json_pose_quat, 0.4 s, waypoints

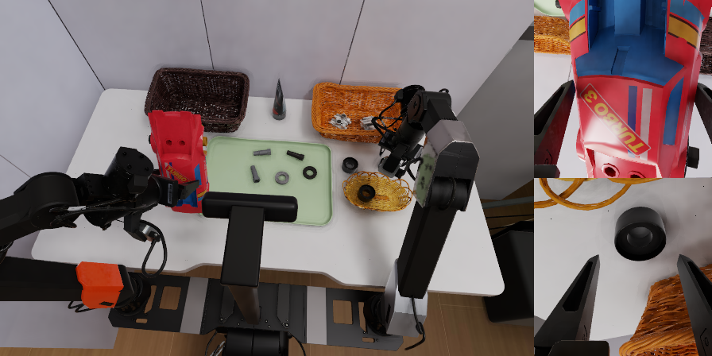R 397 -355 56, 12 -6 -99, 49 87 0, 58. L 197 177 225, 68 -31 -67, 27 95 -17, 90. Camera -109 -34 799, 49 3 -87, 8 -100 1
{"right": {"position": [0.397, -0.355, 0.056], "rotation": [0.065, 0.255, 0.964, -0.016], "gripper": 0.058}, "left": {"position": [0.197, 0.177, 0.225], "rotation": [0.386, 0.095, 0.908, -0.132], "gripper": 0.090}}

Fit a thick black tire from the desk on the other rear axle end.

{"right": {"position": [0.402, -0.355, 0.029], "rotation": [0.066, 0.255, 0.965, -0.016]}, "left": {"position": [0.197, 0.176, 0.224], "rotation": [0.384, 0.096, 0.909, -0.131], "gripper": 0.050}}
